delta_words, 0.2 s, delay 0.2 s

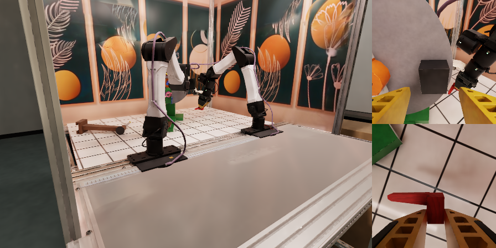R 111 254 1387, -29 94 20, 55 -1 84, 19. L -4 85 1202, 3 4 100, 100 -2 -3, 58. Camera 328, 0 26 96, 100 0 0

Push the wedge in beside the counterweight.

R left 2 up 66 away 8 tipaway 8 ccw 14 tipleft 9 close 12 L left 15 up 24 near 61 tipnear 9 ccw 2 tipright 1 close 10
